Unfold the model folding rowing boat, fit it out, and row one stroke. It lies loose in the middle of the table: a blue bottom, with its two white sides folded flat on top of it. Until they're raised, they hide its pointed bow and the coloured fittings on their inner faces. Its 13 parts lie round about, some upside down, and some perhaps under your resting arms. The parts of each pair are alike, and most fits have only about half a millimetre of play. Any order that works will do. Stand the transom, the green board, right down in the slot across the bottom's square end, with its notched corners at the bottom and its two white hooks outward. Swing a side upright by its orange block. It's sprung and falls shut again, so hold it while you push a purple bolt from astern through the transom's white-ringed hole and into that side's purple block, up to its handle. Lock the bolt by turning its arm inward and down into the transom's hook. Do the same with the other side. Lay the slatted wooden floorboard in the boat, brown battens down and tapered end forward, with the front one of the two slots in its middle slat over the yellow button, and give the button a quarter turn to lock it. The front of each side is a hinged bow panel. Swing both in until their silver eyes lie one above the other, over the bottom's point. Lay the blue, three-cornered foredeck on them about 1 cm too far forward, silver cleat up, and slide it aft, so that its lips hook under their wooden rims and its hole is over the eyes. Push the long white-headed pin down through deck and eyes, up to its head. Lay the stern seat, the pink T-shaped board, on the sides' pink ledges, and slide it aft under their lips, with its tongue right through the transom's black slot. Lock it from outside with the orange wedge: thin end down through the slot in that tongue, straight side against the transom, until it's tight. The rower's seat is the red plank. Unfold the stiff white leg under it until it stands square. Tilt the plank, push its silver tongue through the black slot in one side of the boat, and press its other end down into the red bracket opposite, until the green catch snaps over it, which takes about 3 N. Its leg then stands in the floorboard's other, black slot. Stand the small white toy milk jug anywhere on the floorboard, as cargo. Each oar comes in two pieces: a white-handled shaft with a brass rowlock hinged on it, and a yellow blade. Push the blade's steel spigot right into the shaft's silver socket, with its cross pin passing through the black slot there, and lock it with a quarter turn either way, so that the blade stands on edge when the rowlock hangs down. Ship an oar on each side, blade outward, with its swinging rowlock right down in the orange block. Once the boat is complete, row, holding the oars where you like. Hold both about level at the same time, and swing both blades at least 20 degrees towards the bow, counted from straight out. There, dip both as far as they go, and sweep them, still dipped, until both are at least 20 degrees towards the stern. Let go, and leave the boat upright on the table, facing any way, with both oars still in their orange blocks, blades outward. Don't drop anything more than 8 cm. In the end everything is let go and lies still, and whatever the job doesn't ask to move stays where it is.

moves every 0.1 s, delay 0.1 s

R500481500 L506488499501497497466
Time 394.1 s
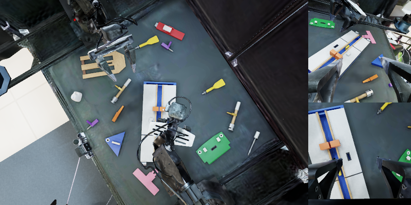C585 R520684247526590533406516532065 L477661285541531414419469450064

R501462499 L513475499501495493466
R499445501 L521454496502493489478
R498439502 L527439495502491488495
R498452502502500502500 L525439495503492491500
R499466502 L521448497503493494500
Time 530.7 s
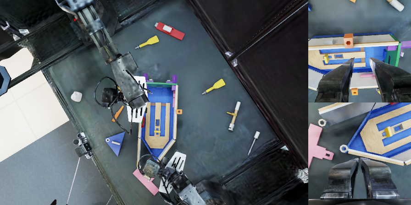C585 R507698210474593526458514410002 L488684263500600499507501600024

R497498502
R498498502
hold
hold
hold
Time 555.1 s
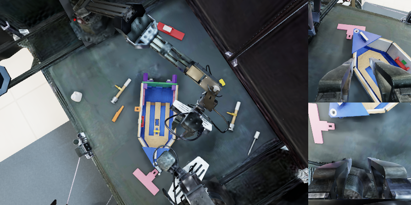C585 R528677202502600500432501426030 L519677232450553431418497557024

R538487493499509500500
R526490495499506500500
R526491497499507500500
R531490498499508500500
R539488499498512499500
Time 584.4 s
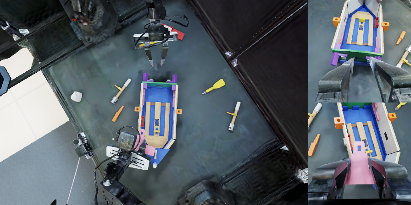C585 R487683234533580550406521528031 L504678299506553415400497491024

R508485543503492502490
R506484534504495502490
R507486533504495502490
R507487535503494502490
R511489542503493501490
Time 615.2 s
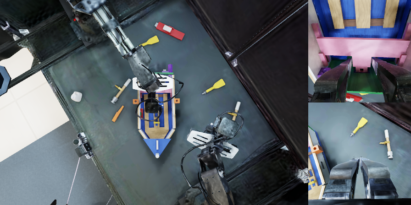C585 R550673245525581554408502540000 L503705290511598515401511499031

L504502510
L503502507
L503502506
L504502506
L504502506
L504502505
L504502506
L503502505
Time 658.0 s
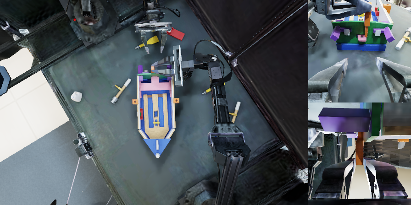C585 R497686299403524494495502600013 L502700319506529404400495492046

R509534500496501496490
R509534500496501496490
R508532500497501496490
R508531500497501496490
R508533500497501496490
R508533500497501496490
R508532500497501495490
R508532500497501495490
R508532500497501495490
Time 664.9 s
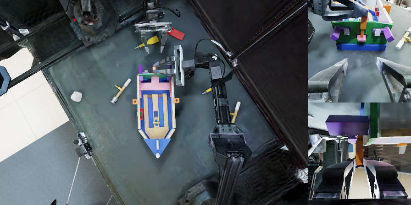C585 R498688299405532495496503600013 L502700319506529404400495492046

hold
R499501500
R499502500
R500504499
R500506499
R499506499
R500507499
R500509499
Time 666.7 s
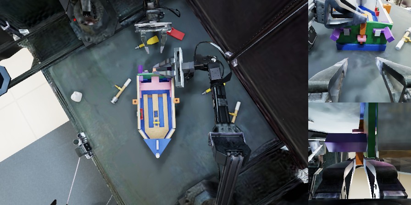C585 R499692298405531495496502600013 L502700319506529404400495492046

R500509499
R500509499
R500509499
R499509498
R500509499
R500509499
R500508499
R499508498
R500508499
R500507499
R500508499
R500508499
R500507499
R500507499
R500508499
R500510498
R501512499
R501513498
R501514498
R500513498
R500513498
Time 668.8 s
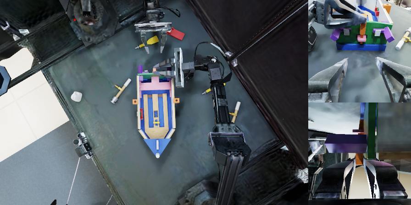C585 R499692298405530496496502600013 L502700319506529404400495492046

R500513498
R501513498
R501513498
R501513499
R501513499
R501513499
R501514498
R500514498
R501513498
R500513498
R500513498
R501513499
R500508499 L501501504503497502492
R499504499 L503501508506493504492
R500504499499500498514 L505501515510488506495
R500504499499500498514 L508502520512485507500
R501504499499500498511 L509503522514484507500
L510503523514484507500
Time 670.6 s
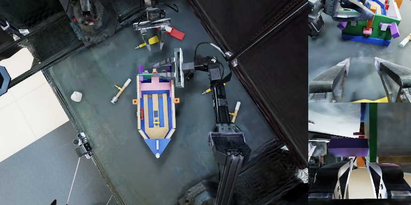C585 R499693299405531496496502600025 L504702325518543411404488475039

R499501498 L508503522514484508500
R499501498 L508503523515483508500
L508503523515484508500
L508503523515484507500
R501488499 L508503522514485507500
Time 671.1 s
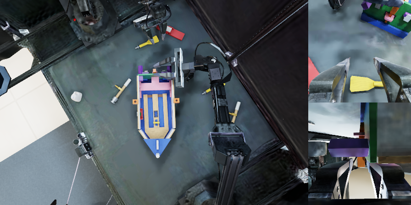C585 R499693298405531496497503600025 L507703337532566432418483446039

R501476499 L508503521514485507500
R501471500 L508503520515486507500
R501466501 L509502521515486507500
R499467503504500502500 L509502521515486507500
R498472504504500502500 L513500522515486506500
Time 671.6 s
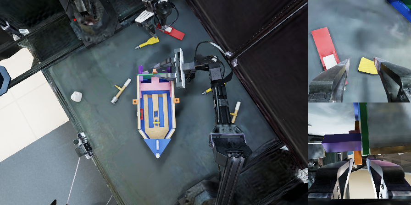C585 R499691297406534493495507600026 L507706345533581453435484426039

R499476505504501502500 L514498521515487504500
R499477505505501502500 L515497519514490503500
R499476505505501502500 L514496514510494501500
R499476505505501503500 L514495511509495500500
R498481503504501502500 L513495510508495500500
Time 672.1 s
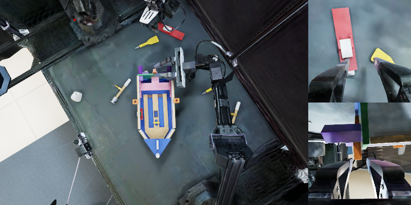C585 R499688297406533494496505600026 L508707353531591473450491414039

R500489503 L513495508507495500500
R500494502 L514494509507496499500
L514494508506496499500
L514495508506496500500
L512496505505498499500
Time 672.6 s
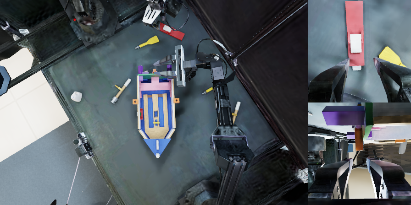C585 R499685298405532495496504600026 L509707357528595484458497409039

L511496501503500498500
L511496499501501497500
L512495499501501497500
L512494499501500497500
L512495499501500497500
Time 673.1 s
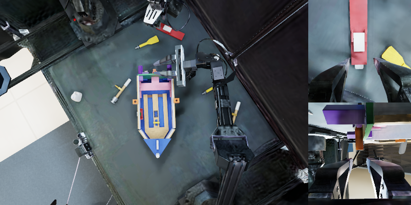C585 R499685298405532495496503600026 L509707357528595486458499409039

L508496500
L505498500
L503499500
hold
hold
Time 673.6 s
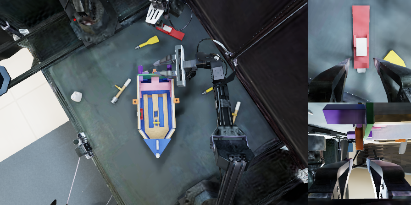C585 R499685298405532495496503600026 L511706357530594486458500409039

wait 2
L502506499
L502512498
L502514497
L500510498
L498510499
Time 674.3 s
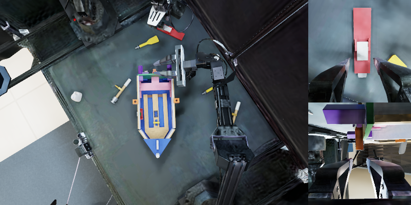C585 R499685298405532495496503600026 L513709357531594486459501409039

L497510499
L497511499
L496511499
L496511499
L495511499
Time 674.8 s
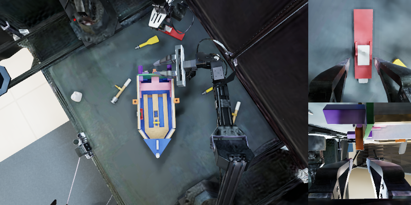C585 R499685298405532495496503600026 L515712356532594486459501409039

L494508499
L493506499
L493504499
L492504499
L492504499
L492504500
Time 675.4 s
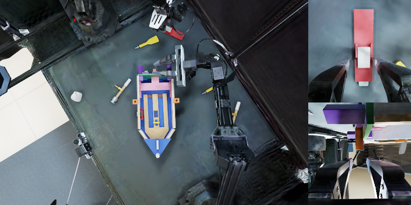C585 R499685298405532495496503600026 L514714356531594486459501409039

L495503500
L497502500
hold
hold
hold
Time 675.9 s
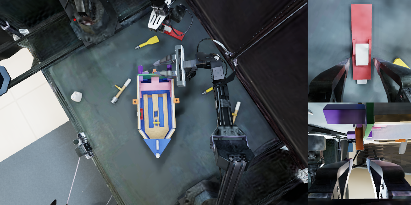C585 R499685298405532495496503600026 L513715356530594486458500409039

hold
L500499500500501500462
L500500500500501500462
L501499501500500500476
L500500500499500500480
L500500500499500500480
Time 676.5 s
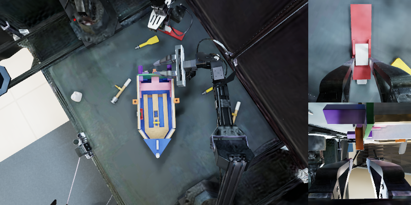C585 R499685298405532495496503600026 L513714356530594486457500410021

L500500501500500500480
L499493501
L500485501
L501471497500499498490
L504460494500499495490
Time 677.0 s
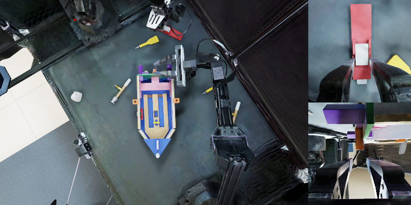C585 R499685298405532495496503600026 L511711356528595486458499409021

L506463494500500494490
L505463490501501493490
L504460486501501491490
L504456482501501490490
L505467487501501492490
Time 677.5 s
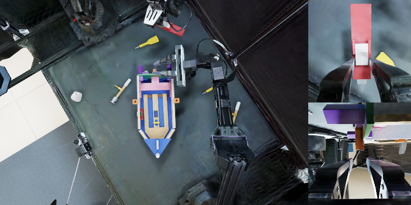C585 R499685298405532495496503600026 L510696352536592487460503409021

L504467486501501492490
L503463485501500491490
L503455480501500489490
L504466484501501491490
L504466483501501490490
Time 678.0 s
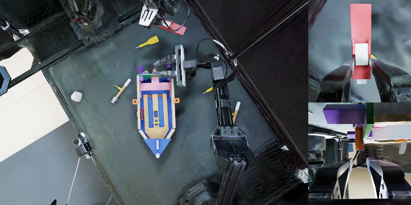C585 R499685298405532495496503600026 L509683345545588489461509408021

L502464481501500490490
L501457477502501488490
L503468483502502490490
L503468482501501489490
L502466479501499488490
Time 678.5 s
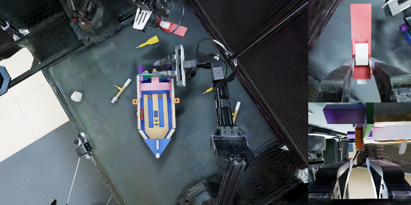C585 R499685298405532495496503600026 L508671338557582492465515408021

L501464476501501488490
L499464472502502486490
L499463471502500485490
L500469474503501487490
L499471472503501485490
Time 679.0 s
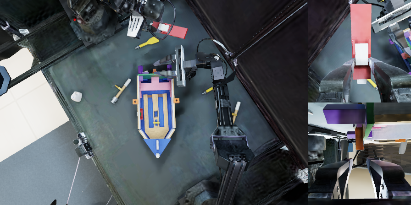C585 R499685298405532495496503600026 L506659327570571495470523408021

L499472470503499483490
L499475471503501485490
L498477467504501484490
L498478466503499482490
L497481467503500484490
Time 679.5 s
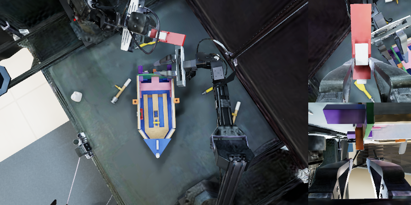C585 R499685298405532495496503600026 L504653317583556499478531408021

L496483464503500483490
L497485463503498480490
L497486466503499483490
R502490492502498503526 L495488463503500482490
R502480485505496505526 L495489462502499480490
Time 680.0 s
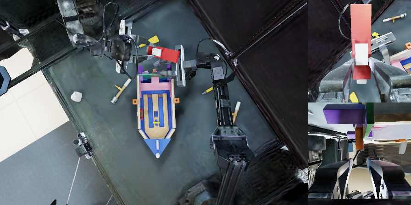C585 R499684298405532495495502600036 L501650303593536502487540409021

R503480485504497505515 L495491466502499483490
R505477482505497506500 L494491467501500484490
R507474478506496507500 L495492469501499484490
R507468474507495508500 L494493467501499483490
R506477481504497506500 L494492474500500488490
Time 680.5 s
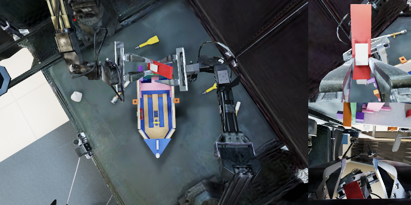C585 R500672289403524491489490599051 L498650290599514505499545411021

R506478480504497507500 L494492474500499488490
R506476477505496507500 L495491472500499486490
R507470474507496508500 L493491467500499484490
R506478481505497506500 L493491474499500487490
R506479481504497507500 L493490475499500487490
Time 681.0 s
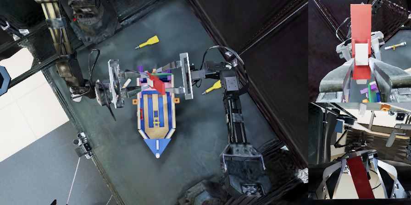C585 R501659280402515487484478596051 L496650278600495507509547412021

R506476478505496508500 L493488473500499486490
R507471474506496509500 L492487469500499484490
R507478481505497506500 L492488476499500488490
R506479481505497506500 L494488482498500490490
R506477479505496507500 L495487485498500491490
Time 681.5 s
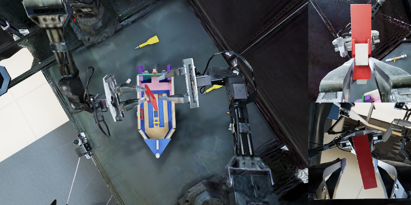C585 R502648271402508483481468593051 L494649269598480508517547414021

R506473477506496508500 L495487484498500492490
R506480482504497507500 L495488487498500493490
R504485485503497506500 L496490492498500496490
R503487487503498506500 L497490496498500497490
R502488488503498505500 L497490498498500498490
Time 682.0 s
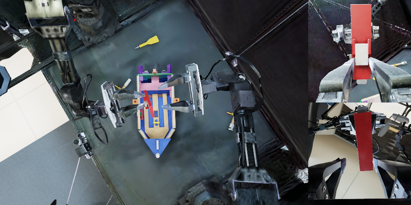C585 R503637263403501477479458588051 L493648265596474509520546414021

R501491490502498504500 L497490498
R501494492501499504500 L498491498
R500497494500499503500 L498492499
R500498495 L499495500
R498500496499499502500 L499496500
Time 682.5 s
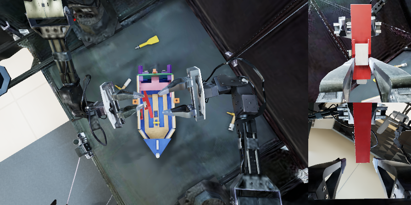C585 R503632259403498475479453586051 L492647265596473509521545413021

R496501496 L499497500
R493502496499499502500 L500497500
R493503497 L500498501
R495504499 L500498501
R496505500
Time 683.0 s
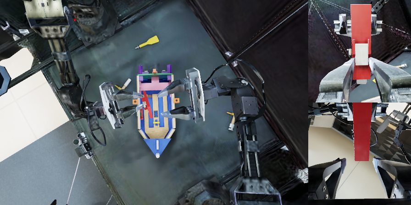C585 R502631258403498475479452585051 L492646265596473509521545413021

R498505500
R498505500
R498505500
R498505500
R498505501
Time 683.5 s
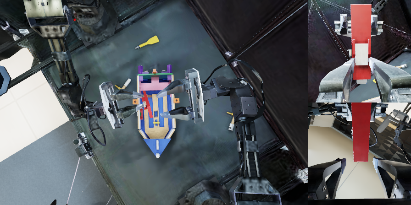C585 R502631258403497475479452585051 L492646265596473509521545413021

R499504501
R500503502
R501503502
R500502501
hold
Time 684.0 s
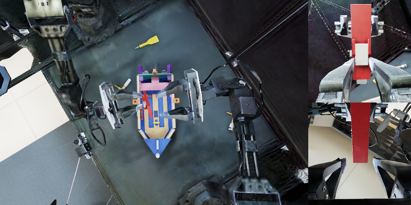C585 R501632258403497475479453586051 L492646265596473509521545413021

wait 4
R494501499
R490501498501500500500
R488500496
R489499496
R490498496
R491497496
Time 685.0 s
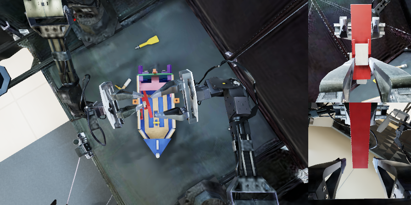C585 R498633258403497475479453586051 L492646265596473509521545413021

R491496495
R492495495
R492494495
R495493495
R497493496
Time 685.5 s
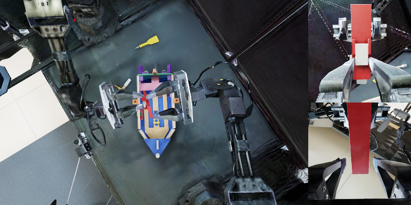C585 R494634257403496475479454586051 L492646265596473509521545413021

R499493496
R499493496
R499493496
R499493496
R499494496
R500496498
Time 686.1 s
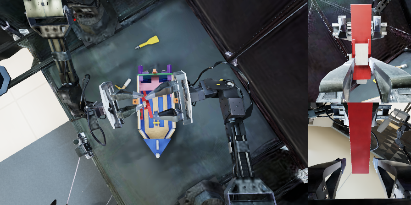C585 R494633257403497474479453586051 L492646265596473509521545413021

hold
hold
hold
R500500499500500501460
R500500499500500501460
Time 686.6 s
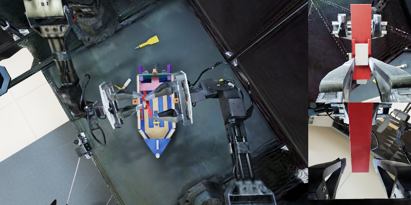C585 R494632257403496474479452585038 L492646265596473509521545413021

R500500499500500500462
R500500501500500500467
R500500501500500500467
R500499500500500500467
R498499500501502496490 L500500500500499502490
R497500500502505492490 L499500499499498504490
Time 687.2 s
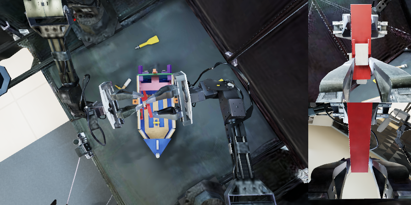C585 R494633256403499475479452585034 L492646265596474510521545413021

R495499499503508486490 L498500499498497507490
R493500499504510483490 L498500499497496509490
R492500499504511481490 L498500499497495510490
R492501499504511481490 L497500498497495510490
R492502499505511481490 L498500499497495510490
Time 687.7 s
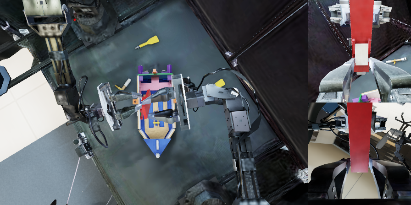C585 R491633256404526490479453585034 L491646265598487517522545413021

R492502500505511481490 L498500499497495510490
R492503500504511481490 L498500499497495510490
R492503501505511480490 L498500499497495510490
R492503501505511480490 L498500498497495510490
R492504502505511480490 L498499499498494510490
